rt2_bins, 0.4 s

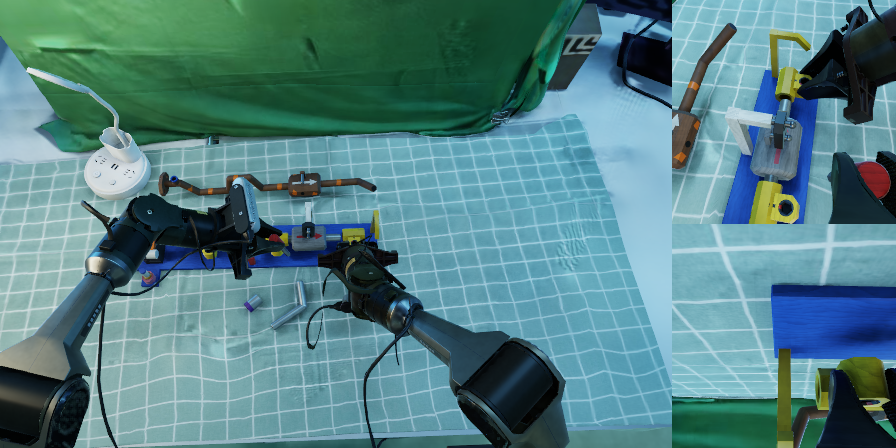R 401 -89 58, 66 1 -75, -2 100 0, 24. L 369 55 175, 14 -75 -65, -98 -17 -1, 18. Camera 48 -27 902, 43 -3 -90, -3 -100 2

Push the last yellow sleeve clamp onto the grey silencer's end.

0 127 128 127 128 131 126 226 128 128 128 128 128 128 249
